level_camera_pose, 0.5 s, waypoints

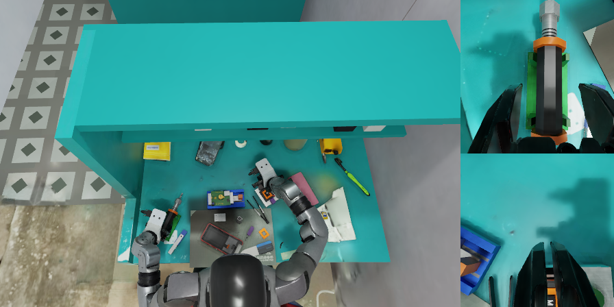R 128 1101 372, -32 81 49, 85 1 53, 5. L -223 1108 198, 22 80 55, 92 2 -39, 47. Camera 1188, 1 92 39, 100 -1 0
R532775343468581549585501553005 L444777299522580555592502461047

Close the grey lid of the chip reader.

R538776334469582549585500553004 L444777299522580555592502461048
